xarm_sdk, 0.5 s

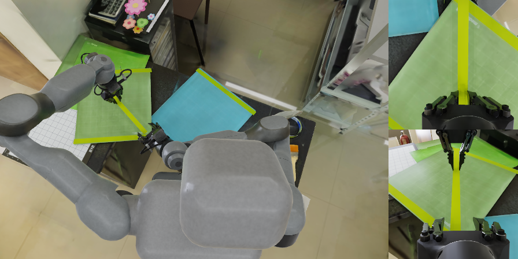R 357 238 66, 51 53 -68, 72 -69 0, 59. L 480 366 63, 0 0 -100, -70 72 0, 18. Camera -7 21 1209, 31 0 -95, 4 -100 1
right.set_servo_cartesian([357.4, 238.3, 66.2, -179.9, -47.1, 46.2])
right.set_gripper_position(561)
left.set_servo_cartesian([479.8, 365.7, 63.3, 179.7, -0.1, -135.8])
left.set_gripper_position(170)

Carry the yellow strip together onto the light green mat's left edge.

right.set_servo_cartesian([367.8, 194.5, 120.1, -179.9, -47.6, 46.2])
right.set_gripper_position(570)
left.set_servo_cartesian([484.9, 453.0, 46.5, 179.3, -0.1, -154.7])
left.set_gripper_position(50)
